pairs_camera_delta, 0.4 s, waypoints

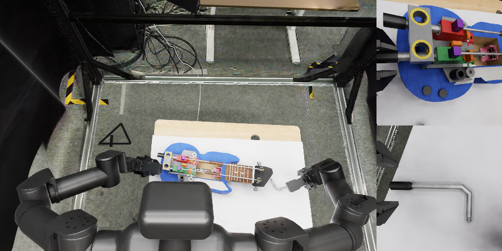R 560 264 1300, 11 30 95, -39 -86 32, 54. L -155 199 1267, 46 21 86, -16 97 -15, 32. Camera 1364, 2 -36 -93

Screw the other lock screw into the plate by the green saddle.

R: position x=+0 y=+0 z=+0 grip=+1 | L: position x=+3 y=-10 z=+0 rotation rx=-12.1 ry=-1.9 rz=-0.6
